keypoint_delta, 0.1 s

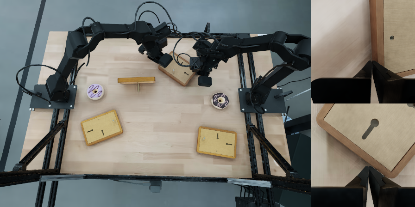R 204 861 427, -26 97 0, 3 0 100, 0. L 10 862 493, 30 95 -9, 70 -29 -65, 0. Camera 884, -1 95 30, 100 1 0

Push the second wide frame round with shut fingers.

R506501513494499501494498501 L494502490505497494505499494
